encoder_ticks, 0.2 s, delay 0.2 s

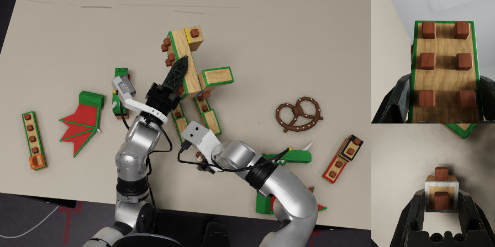R joints -77 -43 67 5 73 68 8, 288 -65 26, 12 24 -96, 84 -54 -3, 31. L joints -54 -10 12 -6 -74 27 39, 424 10 268, 93 -37 6, -15 -21 97, 63. Camera 99 -30 919, 30 3 -95, 9 -100 0
1169,1555,2812,2100,2880,2819,2143,31,1439,1931,2182,1976,1201,2350,2495,63

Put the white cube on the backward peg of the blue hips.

1178,1449,2720,1870,2950,2828,1974,0,1452,1942,2173,1953,1211,2367,2518,22
